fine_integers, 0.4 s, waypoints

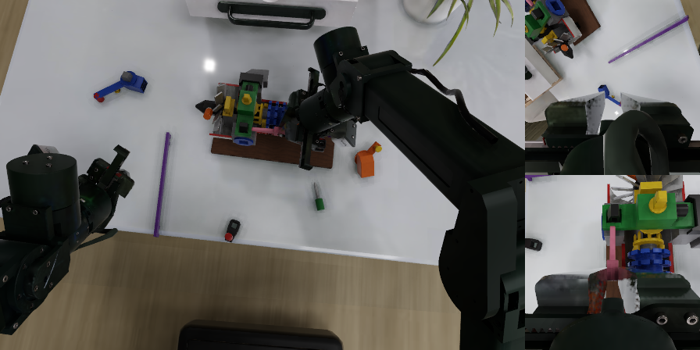R 447 -7 144, 0 50 -86, 100 -7 -4, 11. L 322 239 214, 56 -3 -83, -68 55 -48, 21. Camera 207 12 773, 24 2 -97, 7 -100 0
44723,-656,14412,-19888,-18388,-4933,1147,32184,23911,21429,-12152,22963,-4153,2109

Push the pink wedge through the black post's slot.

44890,-620,14316,-19865,-18400,-4986,0,32176,23906,21432,-12158,22983,-4147,2214
